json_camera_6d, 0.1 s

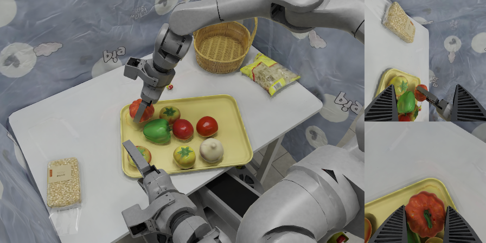R -138 -40 1082, -34 49 80, 28 -76 58, 83. L -123 108 822, -50 -40 77, -20 -81 -55, 119. Camera 906, 0 -60 -80
{"right": {"position": [-0.138, -0.040, 1.082], "rotation": [-0.900, -0.418, -0.122, 0.275, -0.764, 0.583], "gripper": 0.083}, "left": {"position": [-0.123, 0.108, 0.822], "rotation": [-0.842, 0.432, -0.324, -0.204, -0.810, -0.549], "gripper": 0.119}}

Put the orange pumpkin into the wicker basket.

{"right": {"position": [-0.124, -0.059, 1.081], "rotation": [-0.917, -0.374, -0.137, 0.232, -0.782, 0.579], "gripper": 0.079}, "left": {"position": [-0.123, 0.108, 0.822], "rotation": [-0.842, 0.432, -0.324, -0.204, -0.810, -0.549], "gripper": 0.119}}
